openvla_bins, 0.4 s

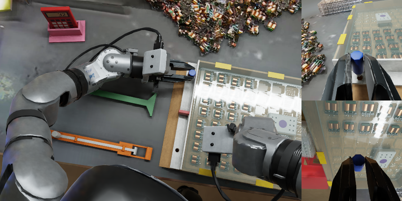R 203 96 629, 27 24 93, 13 -97 21, 14. L 86 -60 697, 98 9 16, -8 99 -10, 15. Camera 724, 0 -23 -97

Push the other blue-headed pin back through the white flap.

111 128 126 136 93 142 0 128 128 128 127 128 128 0
